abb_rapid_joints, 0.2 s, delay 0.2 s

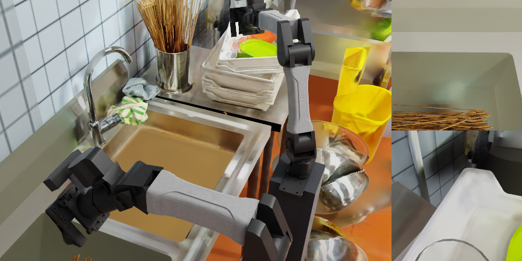R joints -51 115 100 -13 0 0, 364 -753 456, 56 -68 -47, -78 -63 0, 74. L joints 1 71 73 -41 0 0, 338 311 497, 76 1 -65, 2 -100 0, 72. Camera -166 816 1287, 33 -71 -62, -91 -42 0
T_ROB_R: MoveAbsJ [-50.8,114.9,100.2,-13.4,0.1,0.1], vmax, fine, tool0;
T_ROB_R: g_MoveTo 74.0;
T_ROB_L: MoveAbsJ [1.1,71.4,72.5,-41.3,0.2,-0.1], vmax, fine, tool0;
T_ROB_L: g_MoveTo 72.4;

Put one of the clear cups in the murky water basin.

T_ROB_R: MoveAbsJ [-51.1,115.4,102.4,-13.0,-0.2,0.1], vmax, fine, tool0;
T_ROB_L: g_MoveTo 73.1;
